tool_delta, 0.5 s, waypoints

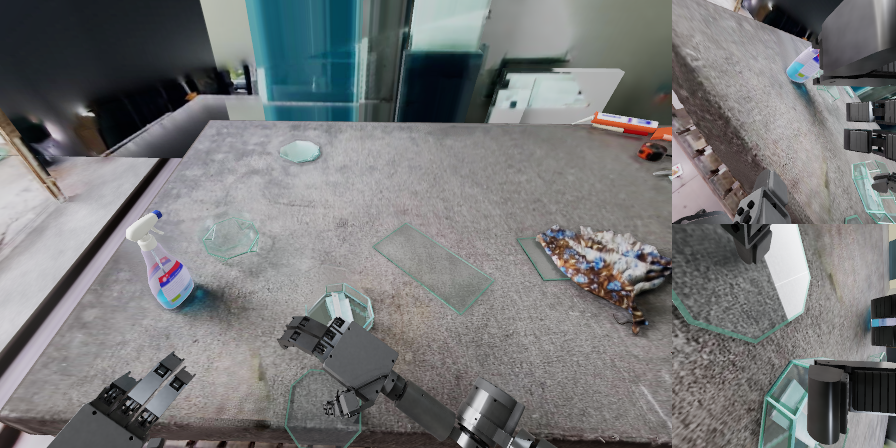R -39 652 261, -46 88 8, 40 29 -87, 120, tips -60 -31 151, -101 -167 146, -77 -188 143, -6 -90 65. L -300 593 171, 2 89 45, 15 -44 88, 79, tips -60 69 138, -74 156 130, -53 183 130, -11 105 32. Base. Camera 696, -1 69 72, 100 1 0

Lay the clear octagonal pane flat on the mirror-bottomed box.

R497505502499501500504t501500500i500501500m500501500r500500500 L500500500500500500501t500500500i500500500m500500500r500500500
